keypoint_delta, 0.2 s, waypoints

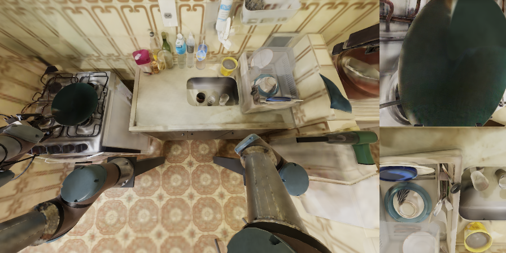R 442 231 274, 0 89 46, -100 1 -1, 87. L -692 530 155, 14 76 63, 4 -64 77, 49. Camera 857, 1 97 24, 100 -1 0

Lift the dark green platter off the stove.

R500500500504500500495500500 L441543480504482511491496513
